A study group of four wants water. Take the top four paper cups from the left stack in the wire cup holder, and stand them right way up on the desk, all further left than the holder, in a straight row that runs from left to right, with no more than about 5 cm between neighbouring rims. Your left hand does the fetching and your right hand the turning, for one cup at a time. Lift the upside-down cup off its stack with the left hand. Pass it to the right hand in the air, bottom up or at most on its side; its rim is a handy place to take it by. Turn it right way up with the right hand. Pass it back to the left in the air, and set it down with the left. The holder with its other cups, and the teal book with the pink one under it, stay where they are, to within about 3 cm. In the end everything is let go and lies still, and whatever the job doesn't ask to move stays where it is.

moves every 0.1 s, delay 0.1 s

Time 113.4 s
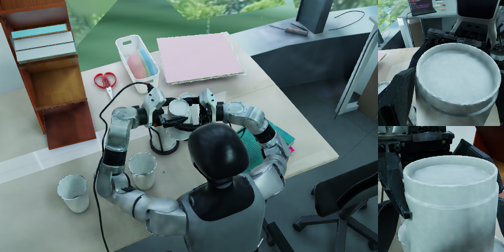C551 R491711430400502500500493600079e568736414 L497707432591517539538506408063e449725380

R500500501500500500488
R500499501500500501488
R500499501500500501488
R500499501500500501488
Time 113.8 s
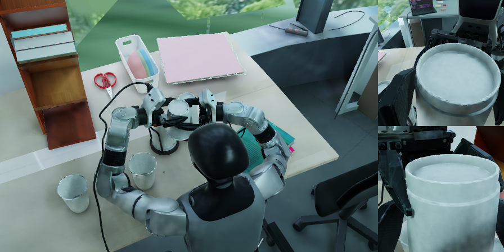C551 R491712431400502501500492600070e568736414 L497707432591517538538505407063e449725380

R500499500500500501488
R500499500500500501494
R500499500500500501494
R500499500500500501494
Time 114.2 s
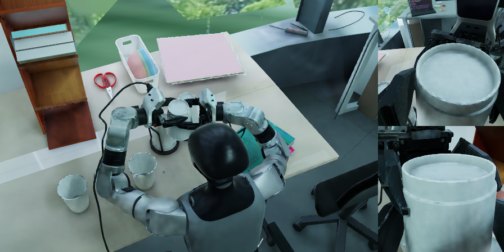C551 R491712431400502501500492600070e568736414 L497707432591517538538506407063e449725380

R500499500500500501504
hold
hold
hold
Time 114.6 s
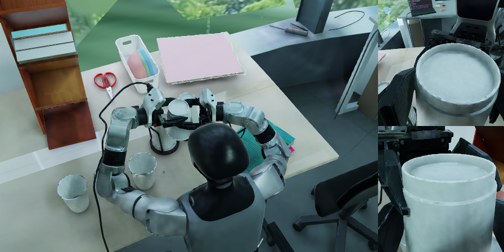C551 R491712431400502501501492600070e568736414 L497707432591517538538506407063e449724380

L493498498495501500522
L485495495491501499522
L472491492483500497516
R500502500 L466487491481499496500
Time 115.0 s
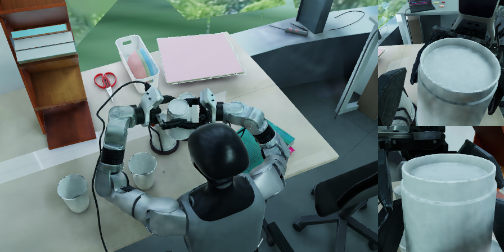C551 R491711431400500501501492600070e568736414 L493706431590521537538499407084e448721379

R500502500 L474488492485500496500
R500502500524500499500 L486494496491500496500
R500502500547500499500 L494498499496500497500
R500503500566501499500 L497498499
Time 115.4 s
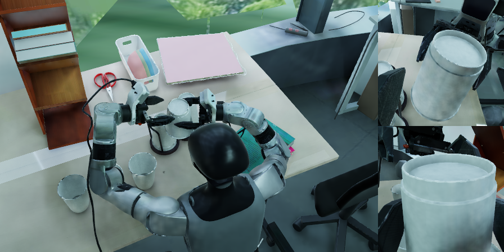C551 R491710431400499500500471596070e568736414 L487703429591523534537486408084e446716378

R500503499570500499500 L497497500
R500503498571500499500 L498497500
R500505500571501498500 L498497500
R500506500570501498500 L498497500
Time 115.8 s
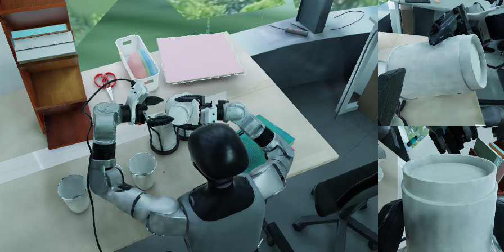C551 R491710431400498500502410543070e570736413 L487704429591523533537486408084e446716378

R500506500570501498500 L498497500e497495496
R500505499570501498500 L498497500e497494495
R500506500570501498500 L499497499
R501505502570502499500 L500497499
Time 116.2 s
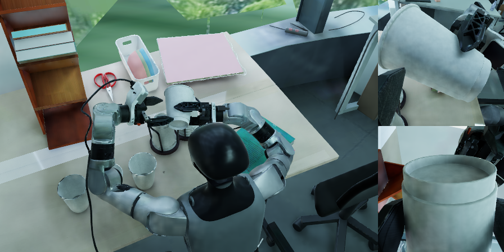C551 R491710430400499499501408461070e570735414 L487704429591523533537485408084e446715377

R501505504570502499500 L499496499
R501504504570502499500 L499496500
R501502504570502499500e498505499 L499496500
R501501504547503500500e500503498 L508498503
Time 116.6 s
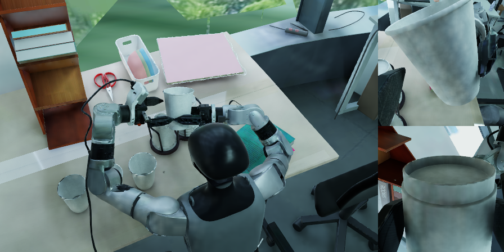C551 R491711430400500498502466406070e569735414 L487704429592523533537485408084e446715377

R501500505523503500500 L516500506
R501498504506502500500 L520501506
R500500502 L516500504
L513499503
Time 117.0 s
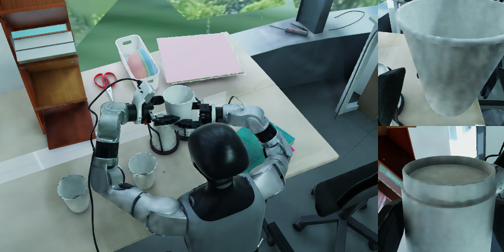C551 R491711430400501500500485401070e569735414 L492705431591523533537485408084e447716379

L511499502
L509500502
Re507494499 L507499502
Re508493499 L507499502
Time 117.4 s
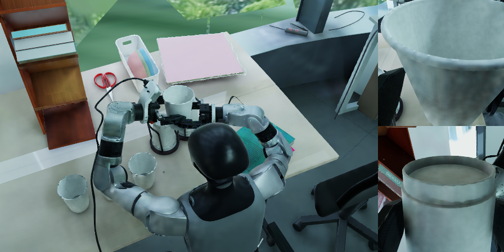C551 R491712431400501500499485401070e570735414 L496706432591523533537486408084e448717381

L508499502
R500498499 L506498501
R500498500 L504498500
L501497499
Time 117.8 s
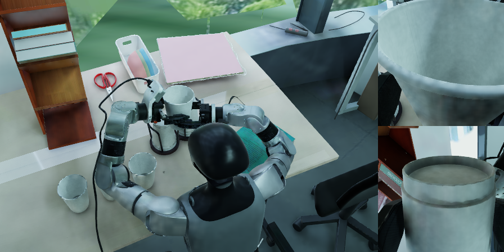C551 R491712431400502501499486401070e571733414 L498706433591523533537485408084e449718382

L501497499
L500497499
L500497499
L500497499
L500497499
